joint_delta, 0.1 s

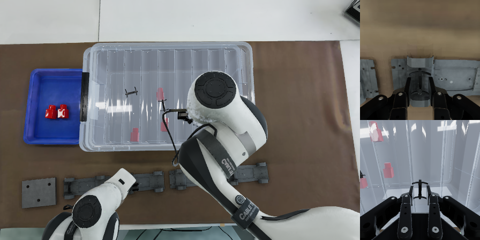R joints 19 17 16 -91 -6 108 40, 538 -52 198, 0 0 -100, -5 -100 0, 29. L joints 7 -30 -47 -163 -34 138 -11, 298 233 26, 0 0 -100, 6 -100 0, 28. Camera 444 8 858, 14 0 -99, -1 -100 0

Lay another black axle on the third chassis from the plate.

R500500501500501500500471 L500500500500500500500472
